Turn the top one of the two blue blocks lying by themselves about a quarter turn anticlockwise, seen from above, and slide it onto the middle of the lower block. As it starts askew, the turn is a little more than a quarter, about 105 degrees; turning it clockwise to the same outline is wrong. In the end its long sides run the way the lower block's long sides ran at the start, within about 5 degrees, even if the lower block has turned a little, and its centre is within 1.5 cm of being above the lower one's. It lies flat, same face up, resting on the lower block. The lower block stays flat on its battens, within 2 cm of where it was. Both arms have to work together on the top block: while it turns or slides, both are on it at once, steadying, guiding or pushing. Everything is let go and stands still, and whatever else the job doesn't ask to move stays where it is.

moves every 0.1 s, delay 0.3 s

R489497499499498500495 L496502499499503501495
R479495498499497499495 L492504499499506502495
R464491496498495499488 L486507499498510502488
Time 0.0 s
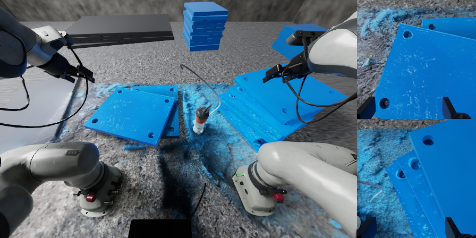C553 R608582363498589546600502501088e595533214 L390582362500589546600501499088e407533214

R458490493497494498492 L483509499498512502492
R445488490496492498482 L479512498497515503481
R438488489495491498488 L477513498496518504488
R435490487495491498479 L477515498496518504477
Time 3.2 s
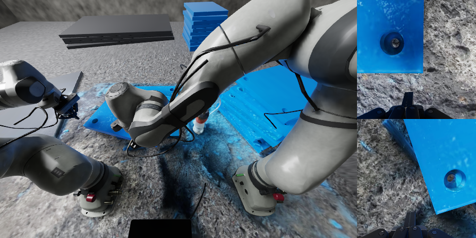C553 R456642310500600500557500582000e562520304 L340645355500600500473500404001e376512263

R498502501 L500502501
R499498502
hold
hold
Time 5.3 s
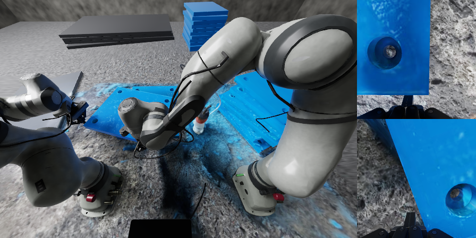C553 R456659315500600500557500582000e555527311 L343659356500600500473500404001e381510282

R502502508 L505503498
R503502509 L505502498
R504501512 L506502497
R505502515 L508503496
R524502525 L521503487499495500500
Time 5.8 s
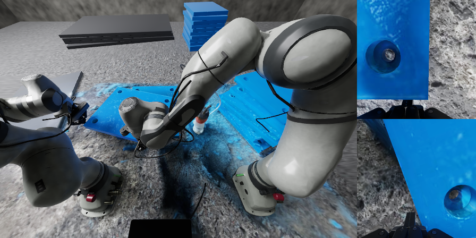C553 R456660315500600500557500582000e555527312 L344659355500600500473500404001e381510282

R544502535 L535503478499490499500
R500500500500500500500 L500500500500500500500
R500500500 L500500500500500500500
hold
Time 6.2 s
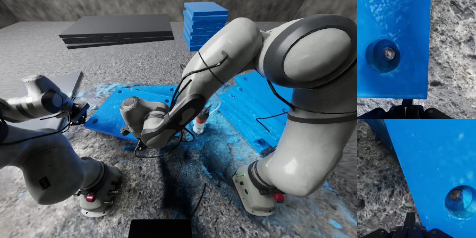C553 R457660315499600498557502582000e555527312 L344659355498600501476500403001e382510281

hold
hold
hold
R501500503 L502501498499501499500
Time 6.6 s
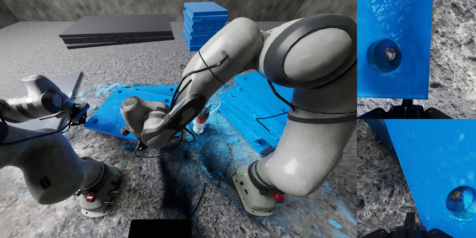C553 R457660315499600498557502582000e556527312 L344659355499600501476501403001e382510281

R502500506502500499500 L504501498499502499500
R503500509 L505501498
R503500511 L507502497
R504500514 L509503496
R505501517 L511504495
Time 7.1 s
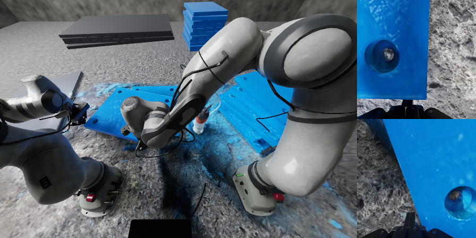C553 R457660315499600499557501582000e556527312 L344659354499600500475500403001e382510281

R524501527 L525504487499495498500
R544501538 L538504478499491498500
R500500500500500500500 L500500500500500500500
R500500500 L500500500500500500500
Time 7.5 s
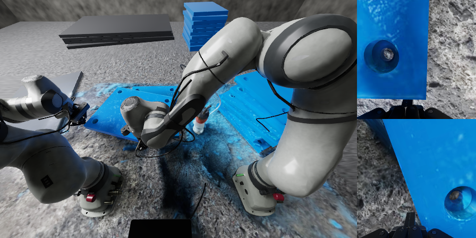C553 R457660316499600499556502583000e556527312 L345659354498600501476500403001e382510281

R490499497 L495499503
R499498506 L503501499
hold
R507501502 L502500499501501499500
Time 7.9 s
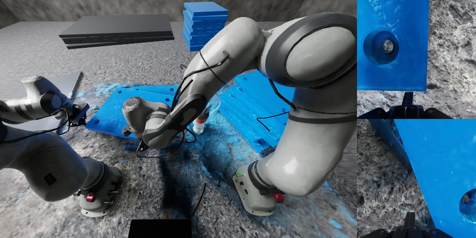C553 R458660314499600497556503583000e556527312 L345659353498600501479501402001e382509280

R515500506501500500500 L507500498500501498500
R514500510 L509500497
R506499509 L508500498
R504500514 L509501498
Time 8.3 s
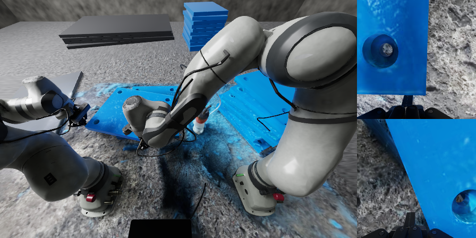C553 R460660317500600499557501582000e557526311 L346660352499600500479500402001e382509280

R505501518 L512503497
R523501529 L526503489500496498500
R541501539 L539503481500491498500
R500500500500500500500 L500500500500500500500
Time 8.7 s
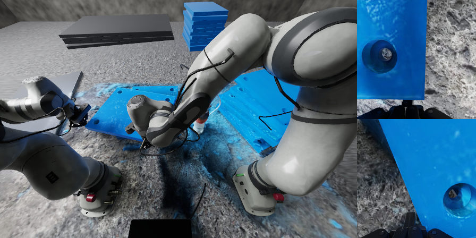C553 R461660317499600498556502583000e559525311 L347659352498600500479500402001e381509278

R500500500 L500500500500500500500
R484498493 L490499505
R493498500 L505501500
R499501501
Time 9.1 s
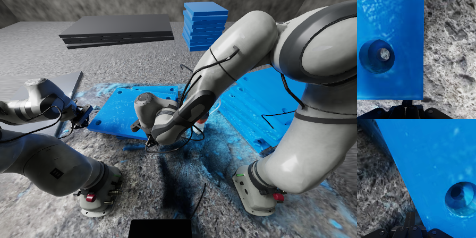C553 R466660320498600497556504583000e561523311 L351660349498600500481500402001e381509274

R500502501 L498499500
R507501504501500500500 L505499500501501499500
R515500508503501499500 L510499498501502497500
R513500511 L511500496
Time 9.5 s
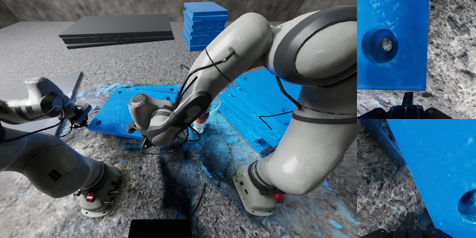C553 R462660318499600497556503583000e559525311 L348660350498600499484499401001e382509277

R505499510 L509500496
R500500511 L510501497
R502500516 L514502497
R521500528 L530503488500495499500
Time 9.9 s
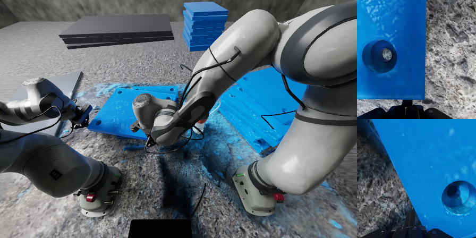C553 R467660321500600500557500582000e561523309 L351660350500600500482501402001e381510274

R541500540 L545503480500490498500
R500500500500500500500 L500500500500500500500
R500500500 L500500500500500500500
R506498507 L488499509
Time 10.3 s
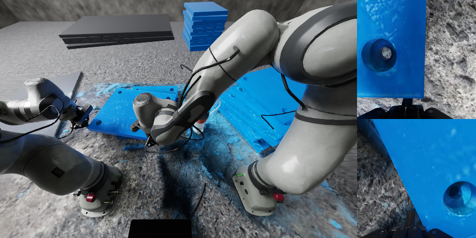C553 R467660320500600498557501582000e561523310 L351659349498600501483501401001e381509273

R507500507 L493500506
R499501497
R498500496
R504498503 L503501499500501499500
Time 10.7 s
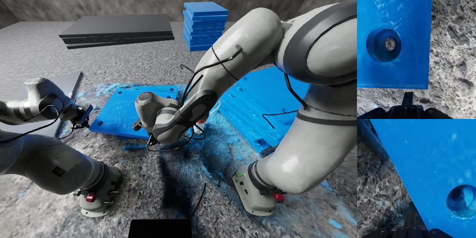C553 R469660322500600499557501582000e562522309 L351659349498600500488500401001e381509272

R508498506 L507502498499502498500
R507498507 L509502498
R503499506 L509501498
R503500509 L509501498
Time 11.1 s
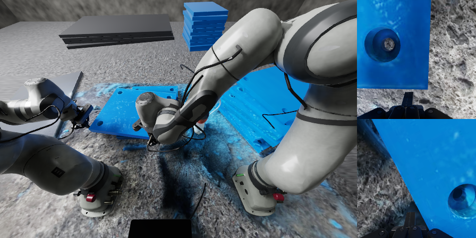C553 R470660322500600499557501582000e562522309 L352660349499600500487500401001e381509273

R503500512 L509501497
R520500524 L520500491500495500500
R537500535 L534501484500491499500
R549500546 L546501480498490498500
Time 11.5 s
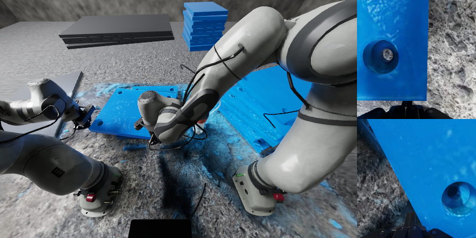C553 R470660323499600498557502582000e563521309 L355660348500600499486499401001e381509272

R500500500500500500500 L500500500500500500500
R500500500 L500500500500500500500
R478500483 L485501503500496500500
L507501498
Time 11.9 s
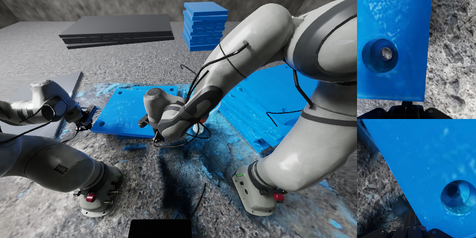C553 R477660328499600496557503582000e566520309 L360660345499600499493498400001e382509270

R502500506 L504500501
R507501506502499500500 L503498499
R514500511504500499500 L510496499501499499500
R512500516504500500500 L514498498
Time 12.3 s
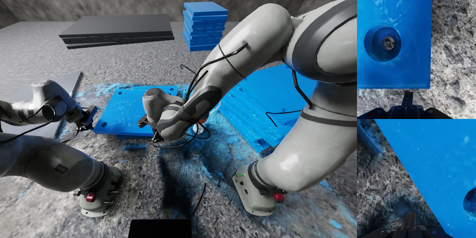C553 R474660325499600496557503582000e565520308 L358660345499600499495498400001e382509270

R503499515 L513499497
R499500514 L513501497
R500500519 L516501498
R515500529 L529501492497496499500
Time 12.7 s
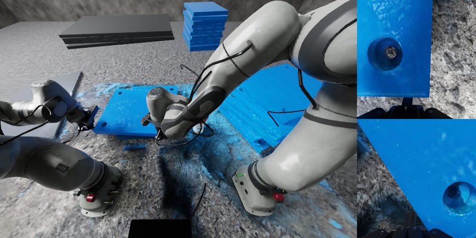C553 R478659330500600500557500582000e567519307 L362659345500600500496500400001e382510267

R529500539 L542502487495492499500
R500500500500500500500 L500500500500500500500
R500500500 L500500500500500500500
R501499502 L492501502502496499500
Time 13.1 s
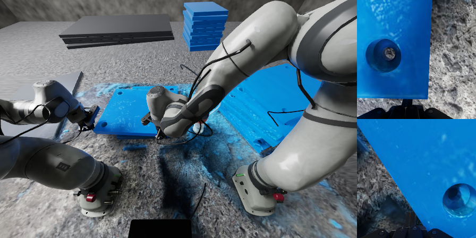C553 R478660330500600499557501582000e567519308 L363659344499600498499498400001e382509266

L504501497
L502499502
hold
R507500503 L502499499500502499500
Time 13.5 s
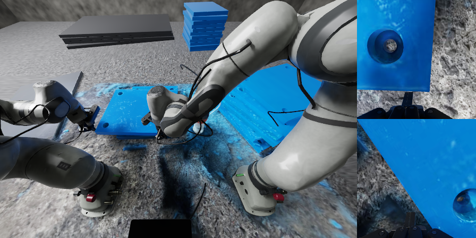C553 R479660330500600498557501582000e567519308 L363660343499600498502498400000e383509266

R514500507502500500500 L506499499501504499500
R511499509 L509500499501503499500
R503499508 L509501498
R500499510 L508501499
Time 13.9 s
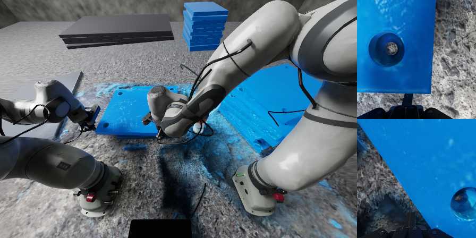C553 R480660331501600499557500582000e567519307 L364659344499600498500498400000e383509266

R500499513 L511501499
R519499531 L530501492495494499500
R538499548 L548501486489488499500
R533499543 L543501489492493498500
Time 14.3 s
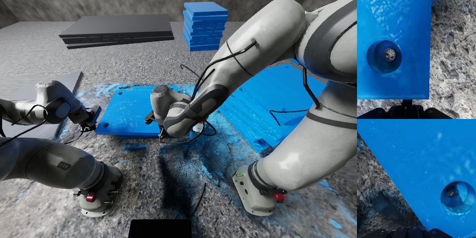C553 R482659332501600500557500582000e569518306 L366659343499600499498499400000e383509264

R500500500500500500500 L500500500500500500500
R500500500 L500500500500500500500
R488499490 L485503498501495499500
R504499505 L500501497
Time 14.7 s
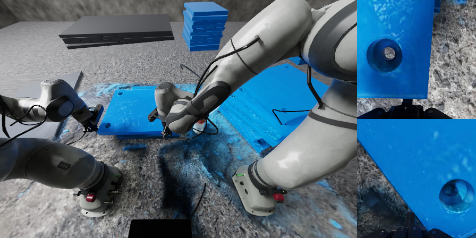C553 R488659337501600498557501582000e570517306 L371659342498600493505493400000e383509264

R503501505 L500499504
R498501498
R498500498
hold
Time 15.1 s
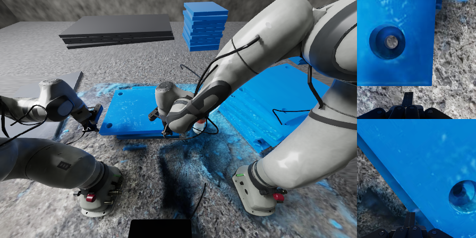C553 R487659336501600499557500582000e571517306 L368659342499600493507494400000e384509264

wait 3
L499489500
L497478500
L495462503
L493457505
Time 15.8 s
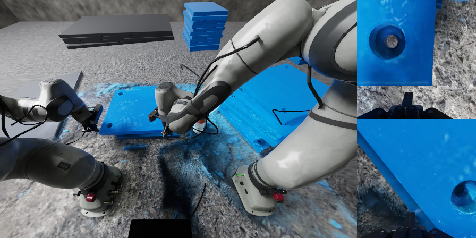C553 R487659336501600498557501582000e570517306 L368659342499600493508493401000e383510263

L499469530500501500500
L505484554
L508499569500501501500
L507500570
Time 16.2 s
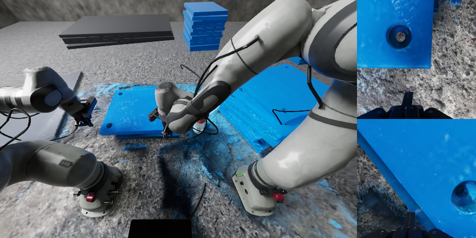C553 R487659336501600498557501582000e570517306 L366644345500600494508494400000e383513252

L505500564502500499500
L504499564
L507500566501501500500
L508500568
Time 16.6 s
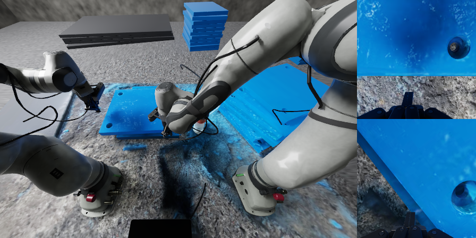C553 R486659336501600498557501582000e570517306 L369642371499600495507495400000e388509278

L507500563501500499500
L505499560
L505498556501501499500
L506498554
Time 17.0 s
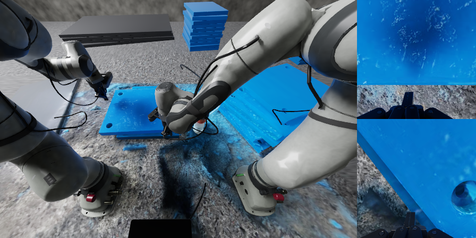C553 R486659336501600498557501582000e570517306 L372643399498600497506498400000e405513304

L507499550501500499500
L505500547
L504499543
L504499541
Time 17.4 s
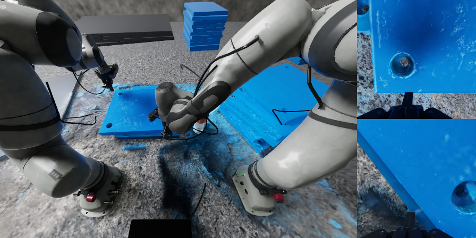C553 R486659336501600498557501582000e570517306 L375643422499600499505499400000e413523321

L504507533
L503515526
L502522514
L502522506
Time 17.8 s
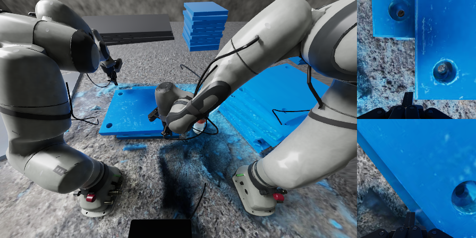C553 R486659336501600498557501582000e570517306 L376643440499600500505500400000e413533333

L501518500
L501515499
L500513499
L500513499
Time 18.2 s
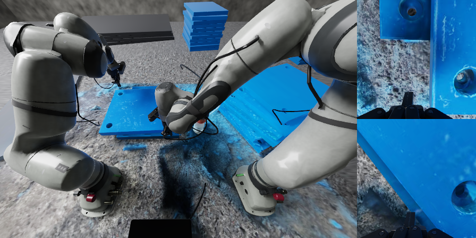C553 R486659336501600498557501582000e570517306 L377652444499600499505499400000e413540339

L501508495
L501504491
L501499493
L501498498
